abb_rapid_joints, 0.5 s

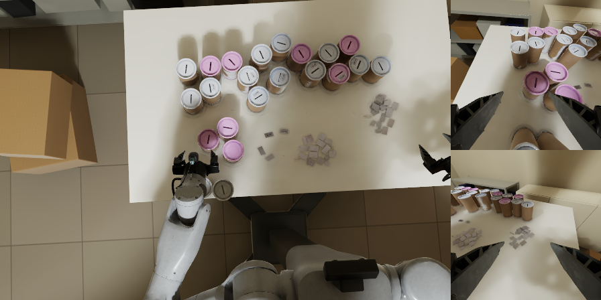R joints -14 22 -19 -111 71 0 18, 362 -407 185, 77 29 -56, 37 -93 2, 82. L joints 135 -30 -120 -129 -86 44 28, 368 337 157, 64 -5 -77, -1 -100 5, 83. Camera 253 253 1490, 9 0 -100, -6 -100 0
T_ROB_R: MoveAbsJ [-14.1,22.4,-19.5,-111.1,70.5,-0.5,18.0], vmax, fine, tool0;
T_ROB_R: g_MoveTo 82.0;
T_ROB_L: MoveAbsJ [135.4,-29.8,-119.8,-128.8,-85.6,44.3,27.7], vmax, fine, tool0;
T_ROB_L: g_MoveTo 82.6;

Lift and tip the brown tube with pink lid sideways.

T_ROB_L: MoveAbsJ [76.6,-36.2,-59.3,-131.3,-117.8,28.0,90.5], vmax, fine, tool0;
